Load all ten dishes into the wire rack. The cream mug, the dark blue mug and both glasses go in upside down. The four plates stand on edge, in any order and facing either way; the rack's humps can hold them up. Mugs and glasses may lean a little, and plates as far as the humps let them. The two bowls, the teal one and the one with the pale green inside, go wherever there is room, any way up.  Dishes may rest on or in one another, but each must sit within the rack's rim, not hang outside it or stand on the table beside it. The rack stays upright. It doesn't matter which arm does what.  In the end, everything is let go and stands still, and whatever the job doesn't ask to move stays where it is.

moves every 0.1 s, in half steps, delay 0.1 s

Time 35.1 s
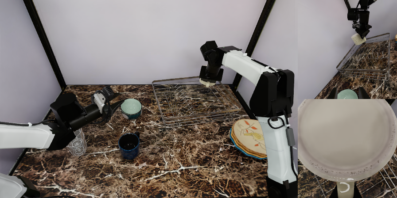C540 R579626435520583552594498466015 L474602373575497566560544433031

R499498496
R499502496
R500504494
R501504496
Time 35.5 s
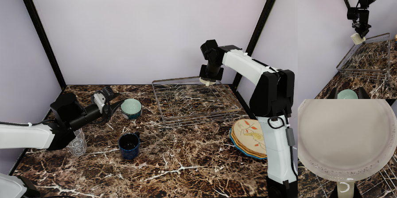C540 R579625435520583553594499466015 L474602373575497566560544433031

R499504496
hold
hold
hold
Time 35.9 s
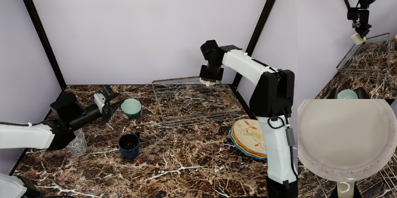C540 R579625435520583552594499466015 L474602373575497566560544433031

R496506506507498502490
R491510512514498504490
R493540509512498504490
R494554500510498503490
R494520502514498504490
R493508505517498505490
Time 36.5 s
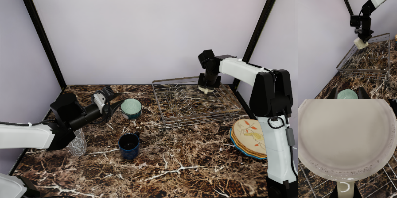C540 R579639434521585549594496466015 L474602373575497566560544433031

R492500507519498506490
R492490507519498506490
R494492502515498505490
R492486503514498504490
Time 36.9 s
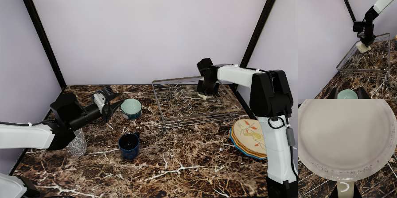C540 R580648433521585549594496466015 L474602373575497566560544433031

R493482505515498505490
R492486503512498504490
R494492500510498505490
R494496500508498504490
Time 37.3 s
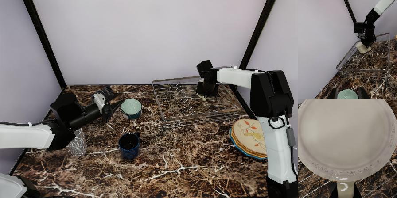C540 R580649434521584551594497465015 L474602373575497566560544433031

R495500498506498504490
R494504496
R494510496
R495516493501498504490
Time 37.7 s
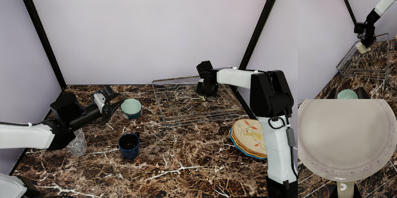C540 R580650434521582552594498465015 L474602373575497566560544433031

R495514491
R497514491
R496514489
R496514489
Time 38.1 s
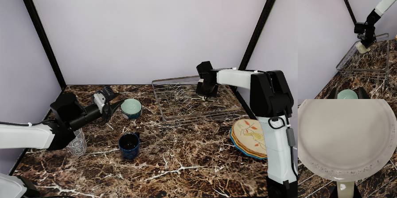C540 R579650435521582553594499465015 L474602373575497566560544433031

R496514489
R496512489
R496512489
R497508486494496502490
R497506484494496502490
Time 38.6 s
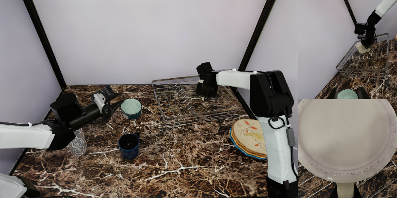C540 R579651435521581555594500465015 L474602373575497566560544433031

R497506484492496501490
R497504484492496501490
R497506486492496501490
R498504488494498500490
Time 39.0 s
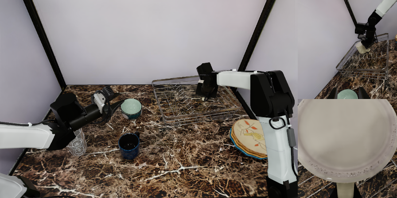C540 R579651435521581555594500465015 L474602373575497566560544433031

R498504488494498500490
R499504492
R500506494
R501506496
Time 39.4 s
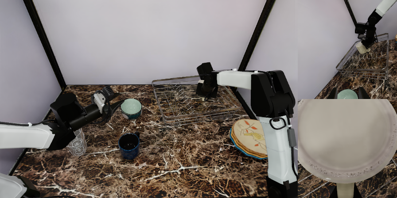C540 R579651434520582554594500466015 L474602373575497566560544433031

R501504496
R501504496
R501504496
R501504496
R501504497
R501504497
R501504497
R501504497
hold
R501502497497500499516
R501502497499500498516
R502502499500500500515
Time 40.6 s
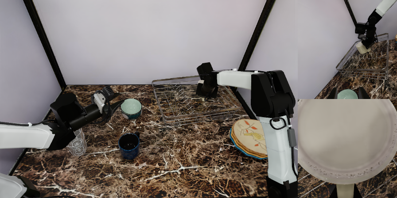C540 R579652433519583552594499466022 L474602373575497566560544433031

R500494513506502500500
R500490517509502501500
R500490517510502499500
R500490517508502499500
R502492516508502499500
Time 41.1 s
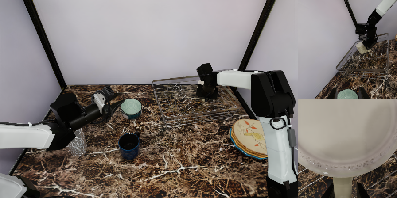C540 R579652431519584550594498467029 L474602373575497566560544433031

R500494513506502500500
R501494510506502498500
R503496508
R503498503
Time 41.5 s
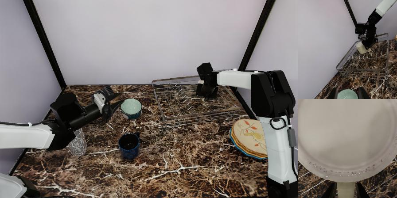C540 R579651433519583553594500467029 L474602373575497566560544433031

hold
hold
hold
hold
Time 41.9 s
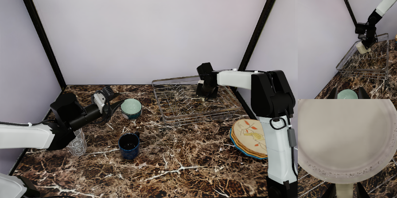C540 R579651433520582553594499466029 L474602373575497566560544433031

R499494490496500499500 L503528503486498507500
R499484479494502500500 L505556507472496516500
R499462466493502498500 L509568507460496525500
R497440456493502498500 L512568504454494531500
R493410462498500501500 L509558495454494531500
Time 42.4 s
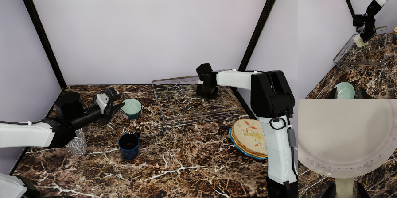C540 R579652431521584551594498466029 L474607375574509567558541430031

R488384470505500502500 L504552482454494533500
R490394482508500504500 L496548478461494527500
R495426487505500502500 L492548471459494529500
R503462484 L489548468456494532500
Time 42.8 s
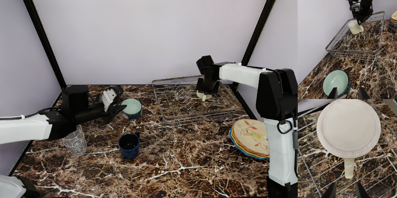C540 R576639429519582554594500466029 L475611374570529565555536425031

R507486485 L489546462453494536500
R508488487 L487542458451494536500
R507488489 L483550453449492537500
R507486489 L480558450448492539500
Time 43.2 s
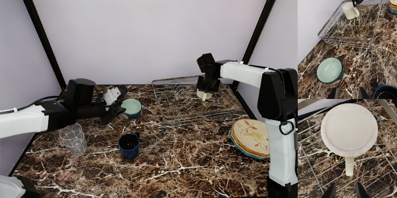C540 R576637428519582554594500467029 L475613371564547561553531421031

R506486492 L480568450447492542500
R504484494 L480574450445492543500
R504484499 L477574447445492543500
R503490501 L476568445445492543500
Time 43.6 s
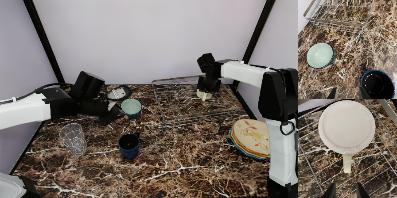C540 R576636427520583552594499467029 L474617366552570549551521416031

R501496502 L476562443448492544500
L478558442448492544500
L475554441449492543500
L472550444454492539500
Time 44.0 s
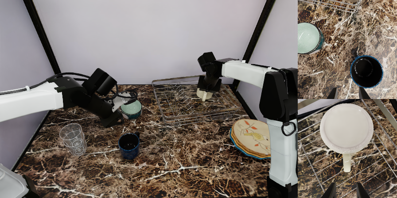C540 R576635427519583553594499466029 L473622361537587533550511414031

L473542448459492534500
L474534456469494526500
L483530464476496521500
L489532470479498518500
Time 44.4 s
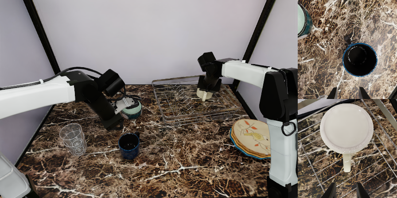C540 R576635427519583553594499466029 L471626356525595520552504415031

L498532475481500517500
L501534478481500517500
L501530478482500515500
L497522480487500511500
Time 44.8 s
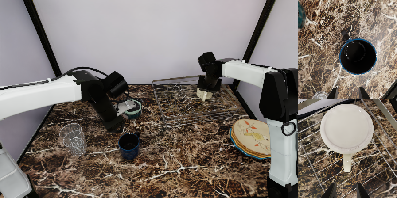C540 R576635427519583553594500466029 L471628355520597515553502415031

L495516479488500508500
L495512480490500508500
L495512480492500507500
L496512482492500507500
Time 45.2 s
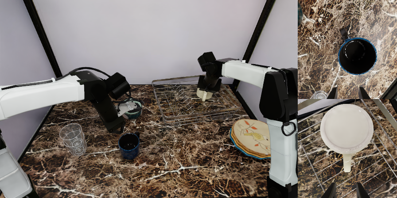C540 R576635427519583553594500466029 L471629355519597513553502415031

L497512484492500507500
L496510489493500505500
L498506494
hold
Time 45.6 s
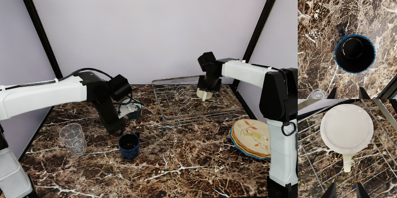C540 R576635427519583553594500466029 L471631353516598511553501415031

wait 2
L501514508496502506500
L499528515491502516500
L505546532486502522500
L506558542484502527500
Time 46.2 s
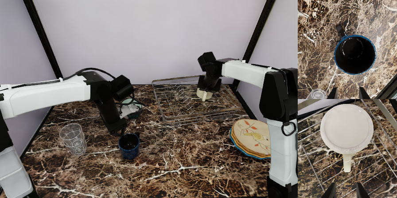C540 R576635427519583553594500466029 L472633354513599508553500415031

L507556544489502523500
L505548545492502520500
L495528534498502513500
L491524529501502508500
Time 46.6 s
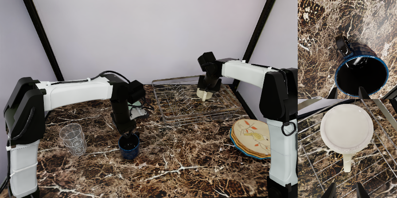C540 R576635427519583553594500466029 L477642359504600500553498415031

L489526523503502508500
L488522521502502506500
L490530520504502505500
L490528520505502502500
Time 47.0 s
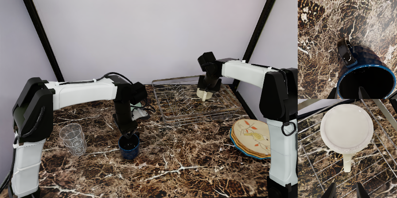C540 R576635427519583553594500466029 L477645360502600498553497415031

L490528520507502502500
L486532514504502505500
L480536509500502506500
L477536506499502509500
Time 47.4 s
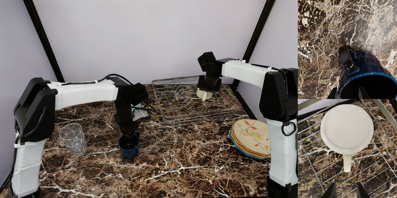C540 R576635427519583553594500466029 L478646361503600500553498415031

L476538504499502509500
L476536504499502509500
L477530506501502508495
L479524507502502506495
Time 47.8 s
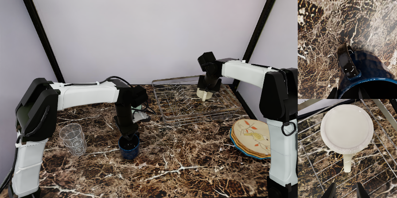C540 R576635427519583553594500466029 L478649361502600498553498415031

L479520507502502506500
L479520507502502506500
L479516507502502506500
L481514507
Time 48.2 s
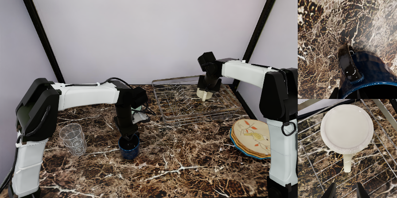C540 R576635427519583553594500466029 L477650361501600499553498415027

L489506506501502504493
L495502504501502502493
L500500500500502500495
hold
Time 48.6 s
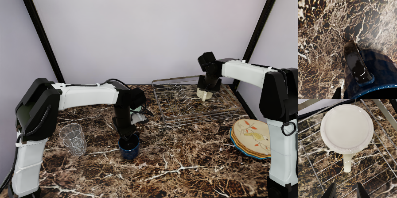C540 R576635427519583553594500466029 L475652362499600499552500415021

hold
hold
L500500500500500500479
L500500500500500500479
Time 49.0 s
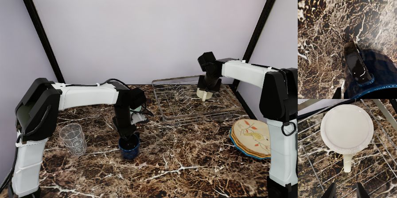C540 R576635427519583553594500466029 L475652362499600499552500414015

L501500497500500500491
L501498496497498499494
L501498496497498499494
L501498496498498501494
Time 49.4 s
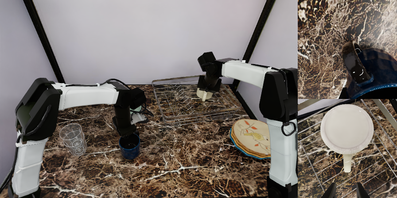C540 R576635427519583553594500466029 L475652363499600500552501414007

hold
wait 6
L492482490495500504494
L485464482492500507494
L498442501502506499494
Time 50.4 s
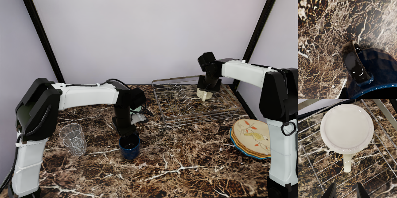C540 R576635427519583553594500466029 L474652362497600499552500415007

L521424524515510488494
L529430534522510484494
L535426541533518478494
L534420541541524473494
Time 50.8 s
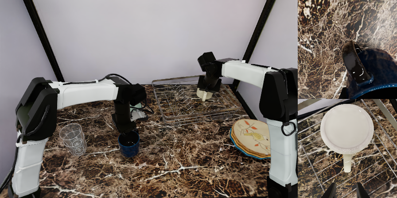C540 R576635427519583553594500466029 L474647362497600499552500414007

R478504485492498513518 L537410546552528467494
R455508469485498529518 L540404547558532465494
R438498450474496541512 L540406547561532464494
R429488432467496545500 L542414547562534466494
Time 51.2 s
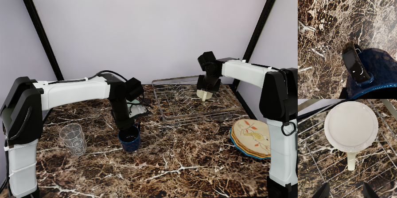C540 R574635426513585552594506466047 L476640365507599512544508410007

R427474418462496547500 L542416549562532466494
R425468408460496548500 L543412551563532463494
R446474417466496537500 L544416548556524468494
R447468415466498535500 L544412546558524465494
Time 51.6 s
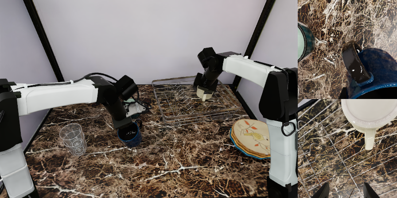C540 R564632420493591540591522466048 L477635367519594527533520408007

R446456413466498537500 L544406548560522464494
R452448424473498533500 L541412543554520466494
R447440421472498535500 L541402543558520465494
R443436416470498536500 L542392547561522462494
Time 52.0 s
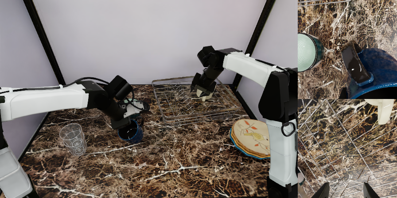C540 R558631413481594529588530463048 L478633368528589536527529408007

R450436424473498533500 L539398544557518463494
R442432421472496535500 L539392544558520461494
R440434415469496538500 L545384544561520457494
R448438423473496533500 L542388540556520459494
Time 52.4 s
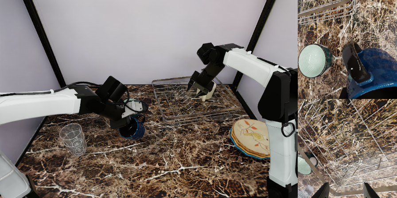C540 R549625405465592517582539458048 L480629370538580546520541411007

R442436421470496536500 L542382540559520456494
R439428417469496538500 L541372543562520453494
R447432427472498535500 L537378538559518456494
R444430424468496537500 L536370536563520455494
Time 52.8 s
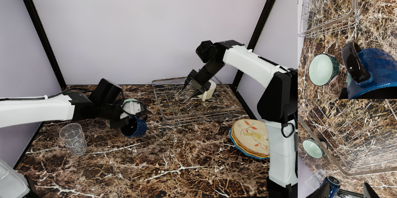C540 R541619399452587507576546454048 L482627371549571551516550415007

R439426422467496539500 L538360535566520452494
R448432429470496534500 L535364534562518453494
R444434426466494535500 L534356530566518452494
R443428422463494539500 L533348529569520450494
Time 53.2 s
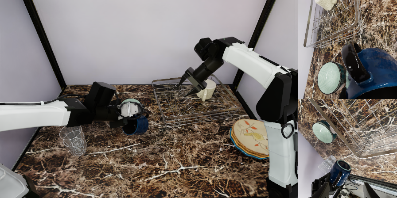C540 R533612393439579498569552449048 L483624372559560555514559420007

R456440435469494532500 L528356524563516455494
R468456445473494524500 L525358523556512459494
R465448442469494528500 L521350518561514457494
R455434437465494533500 L517346513568518453494
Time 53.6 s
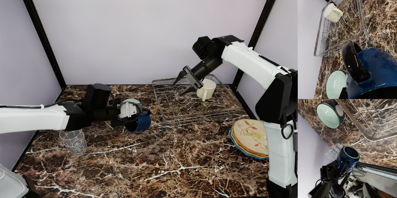C540 R527606388429570490563555444048 L485621373566549557513567427007

R458442441468492530500 L512354511565516456494
R455438439466490531500 L510348509566514458494
R471452453474492522500 L512350509560510460494
R473454454470494523500 L508348504560510460494
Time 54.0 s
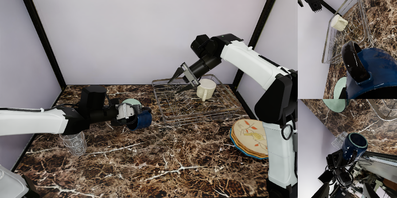C540 R522599383422560482557557440048 L486618373573538557513574434007

R473462454469492521500 L503352501560508460494
R474468456469492521500 L498356501558508461494
R472470457472492518500 L493360498555506464494
R473474461476492517500 L492364496553504464494
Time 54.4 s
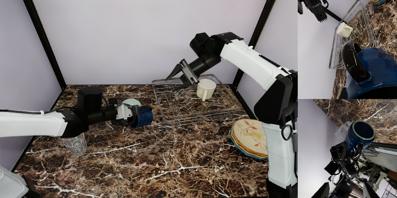C540 R518594380417551477553556436048 L487615373577529557514579441007

R477478464480492515500 L490366495552502467494
R480480467482492515500 L490370495550502468494
R482484468481492513500 L490374495546502469494
R484486467481492511500 L488376496546502469494
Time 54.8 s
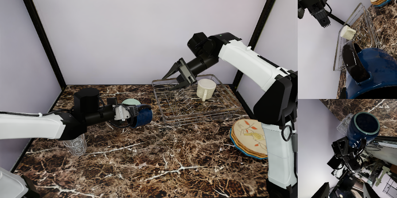C540 R515592377415546473551556435048 L486613372579524557515582445007

R484486465481492511500 L488378496546500469494
R487490469484494510500 L489380498544500470494
R491492474486494507500 L491380499542500468494
R496494476487494507500 L494380500540500469494
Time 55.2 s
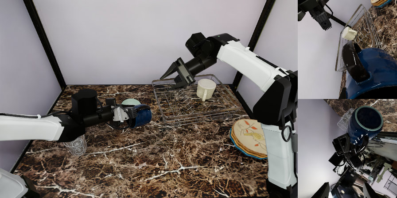C540 R513591376415543471551554433048 L485613371579522557515584447007

R498486477490494508500 L494380500540500469494
R498486477490494508500 L494382500538500470494
R498486477492494507500 L494386500537498472494
R499488479491496505500 L496402501531498474494
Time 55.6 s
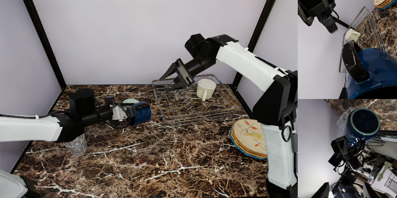C540 R513591375414541469550554432048 L485608371580516558518586451007

R500492483492496503500 L499426503527500480494
R504494486 L502448506520500485494
R505492490 L502462506515500488494
R504494494 L501472504511498490494
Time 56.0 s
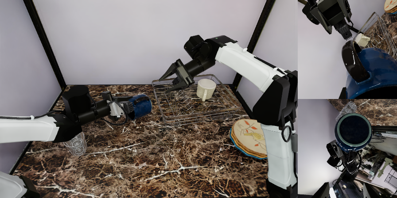C540 R512590374414539466550552431048 L484600371581506559523588459007

R505496496 L501480504506498494494
R503496497 L501490504
R504494499
R502494499 L501504504
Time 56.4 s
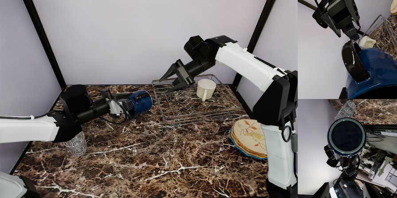C540 R512590373414538465551551431048 L484597371581500559526589463007

R502494499 L501506504
R501494502 L501506504
R501496502 L501504502
hold
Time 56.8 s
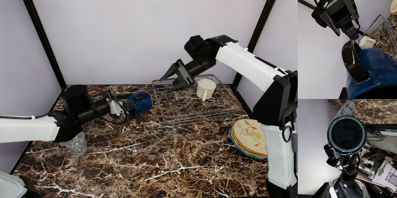C540 R513590373414538465551551431048 L485597372581501559526589463007

hold
hold
R480496505503504503500
R461494505503506508500
R442502493498504507500
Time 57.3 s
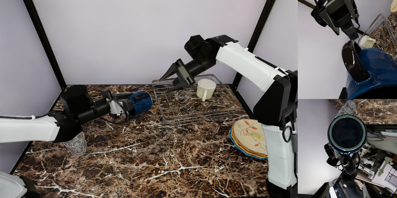C540 R512590373414538466551552431048 L484597372581501559526589463007

R431512480493502505500
R445516488492502503500
R452522491492502501500
R461520497492504501500
